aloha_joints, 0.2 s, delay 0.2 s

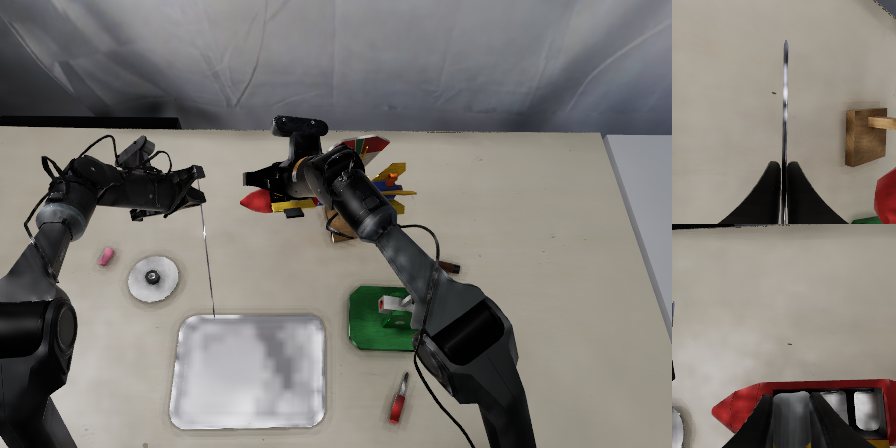R joints 34 129 -122 5 53 26, 476 46 202, 48 36 -80, 20 -93 -30, 18. L joints 4 119 -88 -47 52 12, 480 201 139, 37 -54 -76, 15 -77 62, 2. Camera -4 -3 926, 48 -5 -88, -2 -100 4
[0.068, 2.068, -1.535, -0.817, 0.911, 0.204, 0.02, 0.592, 2.249, -2.124, 0.085, 0.917, 0.459, 0.18]

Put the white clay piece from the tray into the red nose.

[0.068, 2.068, -1.535, -0.817, 0.911, 0.204, 0.00, 0.602, 2.246, -2.022, 0.086, 0.814, 0.470, 0.15]
